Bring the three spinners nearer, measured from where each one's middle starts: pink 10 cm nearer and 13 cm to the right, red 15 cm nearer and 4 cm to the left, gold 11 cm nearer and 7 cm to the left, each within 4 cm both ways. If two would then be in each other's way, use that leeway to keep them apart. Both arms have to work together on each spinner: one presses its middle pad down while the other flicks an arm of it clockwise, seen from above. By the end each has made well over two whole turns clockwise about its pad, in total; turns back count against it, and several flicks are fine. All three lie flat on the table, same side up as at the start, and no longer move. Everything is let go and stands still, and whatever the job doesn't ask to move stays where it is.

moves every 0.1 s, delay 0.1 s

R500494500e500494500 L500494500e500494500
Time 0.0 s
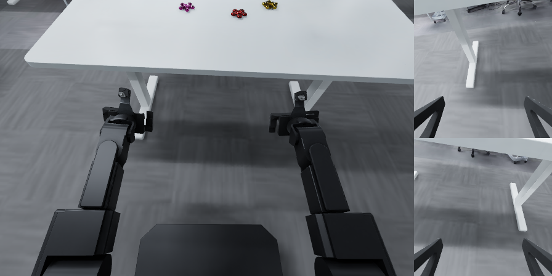C560 R571627350508553584599487499099e579605232 L438627351491553584599516501099e431605233

R500487500e500486500 L497485501e499486500
R500480500e500480500 L497479501e499479500
R500474500e500473500 L498472501e500473500
R500468500e500469500 L499468501e500469501
R500465499e500465500 L499463501e499465501
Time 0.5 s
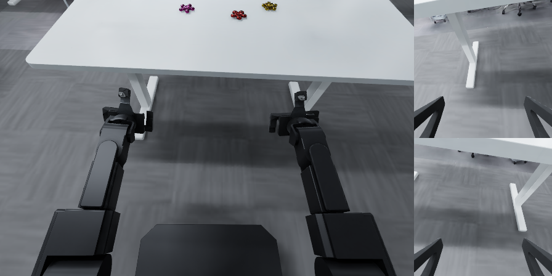C560 R571627350508553584599487499099e579605232 L438627351491553584599516501099e431604233

R500461500e500461500 L499460501e500461501
R499457501e500457500 L499457502e501457500
R500457501e500453500 L499457502e501453500
R500456502e500449499 L498457502e501449500
R501456502e499446499 L499457502e502446500
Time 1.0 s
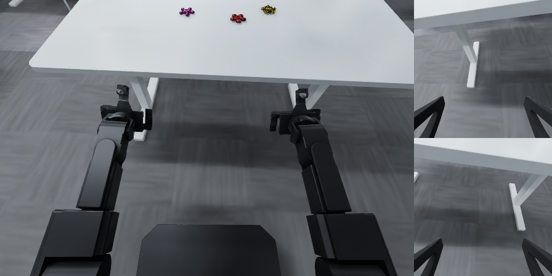C560 R569628347509555583599487498099e576608231 L436627350491554584599515501099e427608233

R501455502e497442499 L499456502e504442499
R500454503e496438499 L499456503e505439499
R500454503e495434499 L500455503e506435499
R500461504e495438499 L500462504e507438499
R500468503e493441498 L500467505e508442499
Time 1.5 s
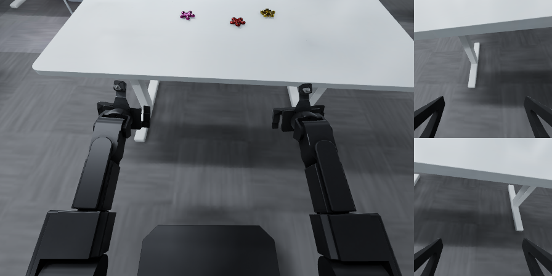C560 R572621349508554584599487499099e581606233 L438621349490555583599515502099e430605233

R501467502e493437497 L499466504e509438499
R501471501e493440497 L499469503e509441499
R501467502e493436497 L499465504e509437499
R501470501e493440497 L499468503e509440499
R501466502e493435497 L499464504e509436499
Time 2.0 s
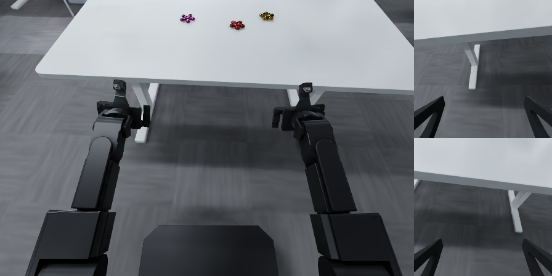C560 R571620350508554584599487499099e580605234 L438620351490554584599515501099e429605234

R501469502e493438497 L499468504e509439499
R501471502e493441497 L499470504e509442499
R500468502e492438497 L499467504e509438498
R501471501e492441497 L499470503e509441498
R501467502e492437497 L499465503e509437499
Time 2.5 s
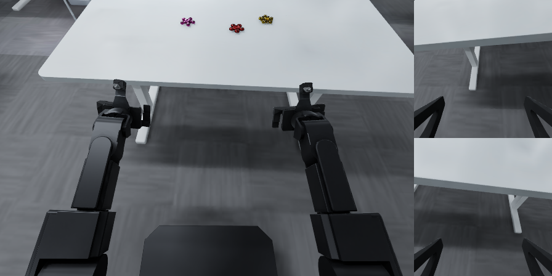C560 R568615351507554584599487500099e579601234 L435615349489554584599515503099e428600233

R501470501e492440497 L499469503e509440499
R501470502e492440497 L499469504e509440499
R501473502e492443497 L499472503e509443499
R501476502e492446497 L499474503e509446499
R501478501e492449497 L499478503e509449499
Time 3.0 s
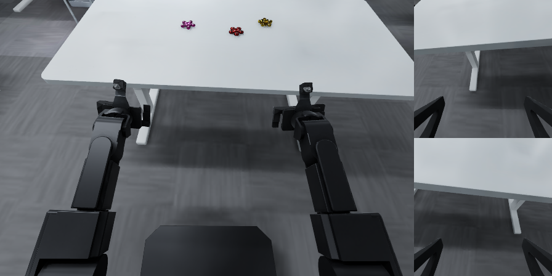C560 R576625349508553584599487499099e585611233 L443626351491553584599515501099e433611234

R501482500e493451497 L499480502e508452499
R501483500e493454497 L499481501e507454499
R500485499e493457497 L500481501e507457499
R500484499e493460497 L500482501e507460499
R499483499e493463498 L501482501e507463499
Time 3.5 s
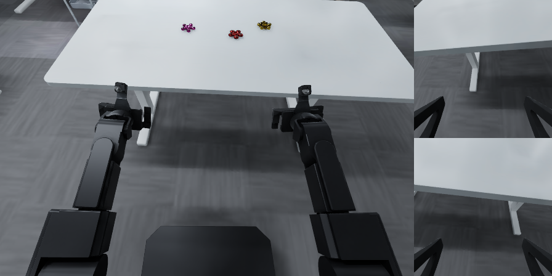C559 R571624350507553585599487500099e581607233 L437625350491553584599515501099e429607233

R499483499e494466498 L500482500e506466499
R500484499e495469498 L499482500e504468499
R501485499e496471498 L498482500e503471499
R500485498e497474498 L499483500e503474499
R500484499e498477498 L500483500e502477499
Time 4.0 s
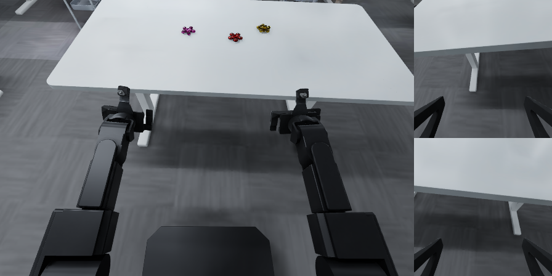C559 R572628351507553585599487499099e580607234 L439628352491553584599516501099e431607234

R500483500e499479499 L500483500e501479499
R500484501e500482500 L500484500e500482499
R500486501e500485500 L500487500e500485499
R499489501e500488500 L500490500e500488499
R499492501 L500493500
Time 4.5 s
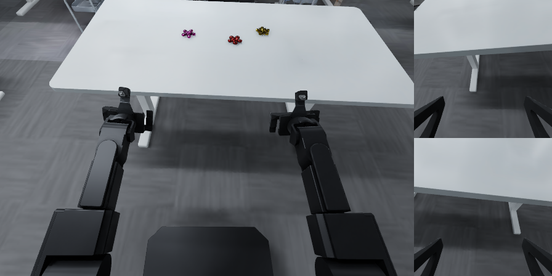C560 R570626354508554584599487499099e577605237 L437626355491554584599515501099e429605238

R499494502 L500495500
R499496502 L500497501
R499496501 L500496501
R499496502 L500497501
R499496502 L500497500
R499496501 L500498500
R500497501 L500497501
R500497501 L500498501
R500497501
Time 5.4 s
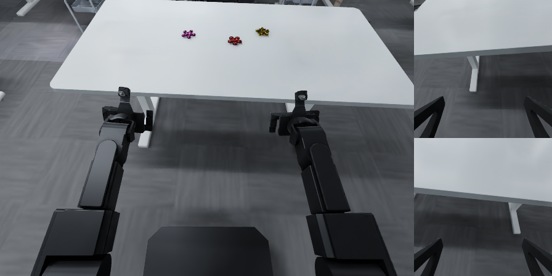C560 R573629347508554584599487499099e580608230 L439629349491553584599515501099e432607232

R500497501
R500497501
R500497500
R500498500 B505499500
R500497501 B510499500
R501498500 B515498500
B518497500
R501498500 B520496500
B520496500
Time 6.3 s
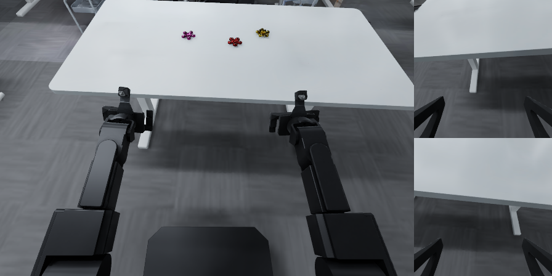C560 R571626352507554584599487499099e579605234 L438626353491553584599515501099e431604236

B520496500
B520496500
B520496500
B521496500
B521495500
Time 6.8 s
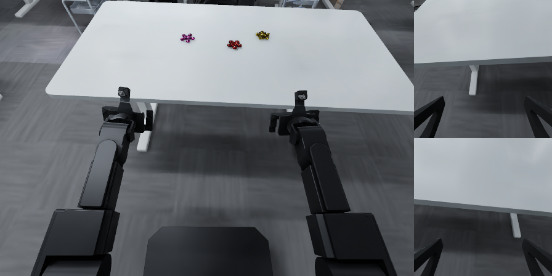C559 R571628351507553584599487500099e580606234 L438628351490553584599515502099e432606234

B521495500
B521495500
B520496500
B520496500
B520496500
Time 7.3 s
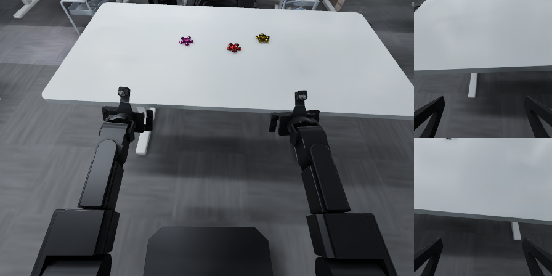C559 R572627351507553584599487500099e581606234 L439627352491553584599515501099e432606235

B520496500
B520496500
B520496500
B520495500
B520495500
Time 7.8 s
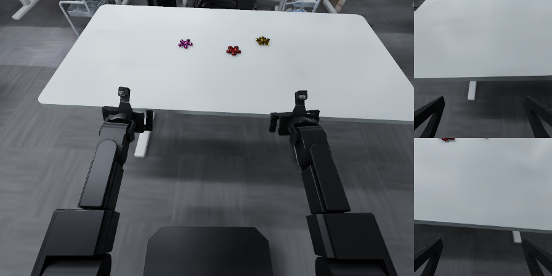C560 R572628345508553584599487498099e579606228 L439628348492553584599515500099e431606231

B520495500
B521496500
B521496500
B521496500
B521496500
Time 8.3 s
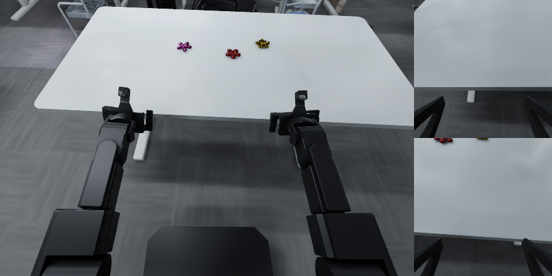C560 R572627350508553584599487499099e580606233 L439627352491553584599515500099e431605235

B520496500
B520496500
B520496500
B520495500
B520495500
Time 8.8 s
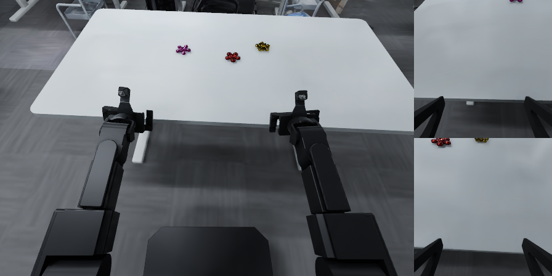C560 R571629348507553584599487500099e580608231 L438629348491553584599515501099e432607231

B520495500
B520496500
B520496500
B520496500
B521496500
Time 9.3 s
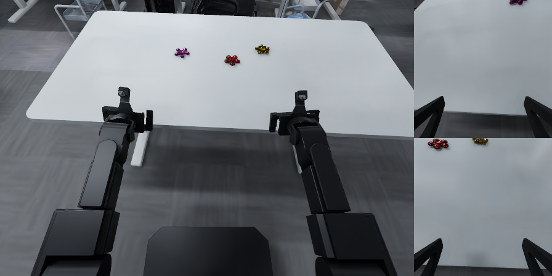C560 R572628351507553584599487500099e581606234 L439628352490553584599515501099e433606234

B521496500
B521496500
B520495500
B520495500
B520495499
